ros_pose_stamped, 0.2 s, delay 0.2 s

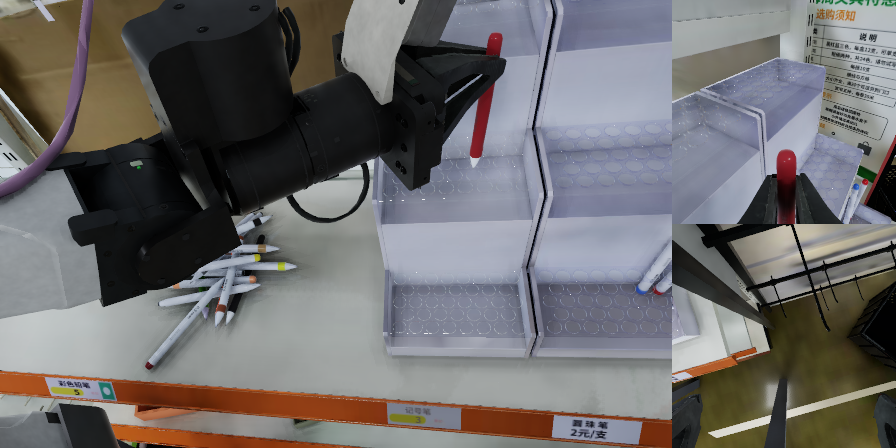R 276 -353 302, 45 1 -89, -1 -100 -2, 90. L 347 62 308, 77 -63 -12, -63 -77 2, 9. Camera 57 6 550, 47 35 -81, 37 -91 -18
right_pose: {position: {x: 0.2755, y: -0.3527, z: 0.3019}, orientation: {x: -0.973, y: 0.008, z: -0.229, w: 0.008}}
right_gripper: {position: 0.0896}
left_pose: {position: {x: 0.3474, y: 0.0619, z: 0.3085}, orientation: {x: 0.706, y: -0.245, z: 0.623, w: 0.232}}
left_gripper: {position: 0.0088}

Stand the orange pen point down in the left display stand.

right_pose: {position: {x: 0.2755, y: -0.3527, z: 0.3020}, orientation: {x: -0.973, y: 0.008, z: -0.230, w: 0.008}}
left_pose: {position: {x: 0.3546, y: 0.0491, z: 0.3109}, orientation: {x: 0.676, y: -0.244, z: 0.654, w: 0.235}}
left_gripper: {position: 0.0000}
